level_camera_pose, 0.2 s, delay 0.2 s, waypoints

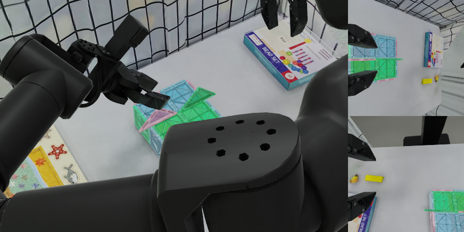R 236 609 751, 19 94 -29, -52 34 78, 65. L -34 693 638, 59 70 40, 55 2 -84, 48. Camera 872, 0 77 64, 100 0 0
R559652438519594471448534578065 L492673410559570540555502416048

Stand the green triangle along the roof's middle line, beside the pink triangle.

R559652438519594471447535578067 L489671408558570540555502416050
